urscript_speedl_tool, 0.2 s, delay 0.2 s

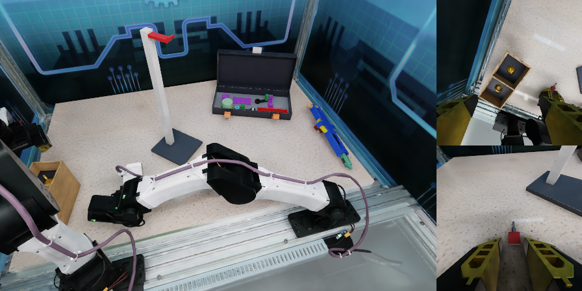R -252 678 427, -20 54 82, 97 1 23, 36. L -476 466 373, -16 97 20, 80 0 60, 93. Camera 694, 0 75 66, 100 0 0

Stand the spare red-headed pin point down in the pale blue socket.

speedl(in_tool([-0.002, 0.003, 0.001, 0.00, 0.00, 0.00]), a=5) # right
rq_move(158) # right
speedl(in_tool([0.000, 0.000, 0.000, 0.00, 0.00, 0.00]), a=5) # left
rq_move(0) # left
